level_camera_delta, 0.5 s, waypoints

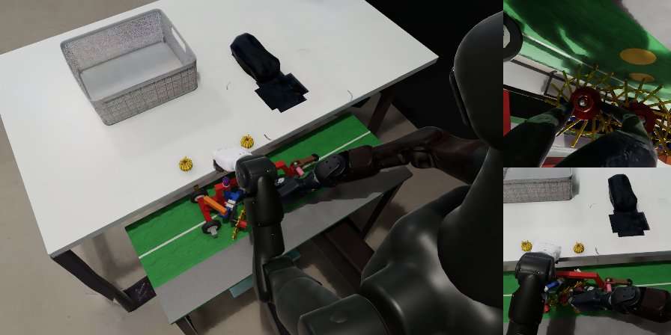R 43 959 547, -68 50 54, -46 29 -84, 28, tips 1 88 168, -1 134 183, -14 93 121, -32 100 124, -51 106 119. L -35 858 541, 0 100 0, -39 0 92, 36, tips -4 95 164, -4 153 169, 12 111 112, 28 109 113, 48 110 110. Camera 882, 0 84 55, 100 0 0

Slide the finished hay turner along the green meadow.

R500500500500500500505t500501500i500499500 L499520494500499500507t500501500i500499500m500500500r500500500l500500500
